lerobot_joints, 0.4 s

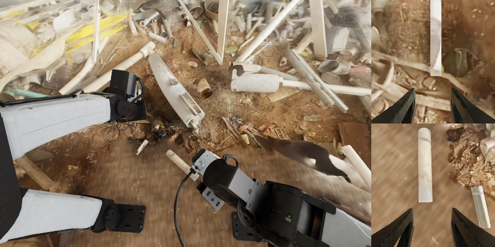R joints 61 48 24 -33 6 10, 121 -44 71, 35 42 -84, 77 -64 0, 47. L joints -6 92 46 -17 -10 -16, 351 219 37, 45 12 -88, 21 -98 -2, 44. Camera 54 2 544, 45 4 -89, 5 -100 -1
{"right_j1.pos": 61.1, "right_j2.pos": 48.1, "right_j3.pos": 23.6, "right_j4.pos": -33.0, "right_j5.pos": 5.9, "right_j6.pos": 9.6, "right_grip.pos": 48, "left_j1.pos": -6.4, "left_j2.pos": 92.4, "left_j3.pos": 45.9, "left_j4.pos": -17.0, "left_j5.pos": -9.6, "left_j6.pos": -16.1, "left_grip.pos": 45}

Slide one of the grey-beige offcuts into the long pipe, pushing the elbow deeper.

{"right_j1.pos": 64.0, "right_j2.pos": 51.2, "right_j3.pos": 21.3, "right_j4.pos": -26.1, "right_j5.pos": 7.7, "right_j6.pos": 11.3, "right_grip.pos": 48, "left_j1.pos": -6.2, "left_j2.pos": 93.2, "left_j3.pos": 47.3, "left_j4.pos": -15.5, "left_j5.pos": -8.8, "left_j6.pos": -15.5, "left_grip.pos": 44}
